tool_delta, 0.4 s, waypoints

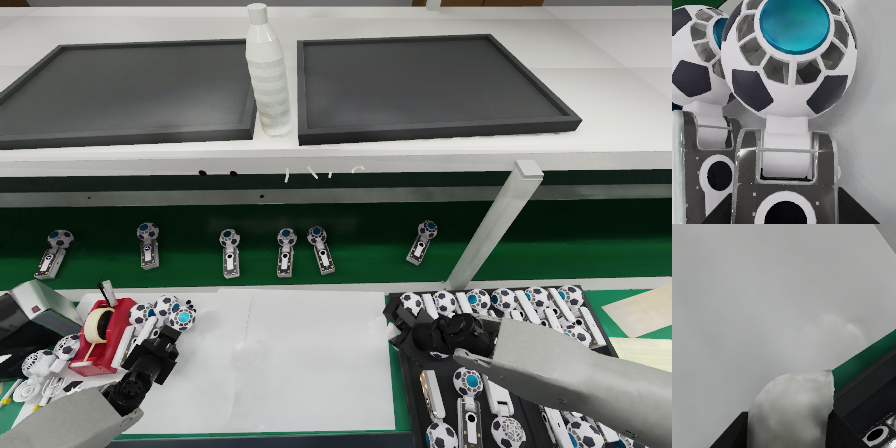R 143 721 243, -45 84 30, 56 0 83, 35. L -458 824 256, -16 65 74, 81 51 -28, 44. Base. Camera 862, 0 78 63, 100 0 0

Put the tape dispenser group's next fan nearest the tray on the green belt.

R469544475489504516497 L519487480495500496495
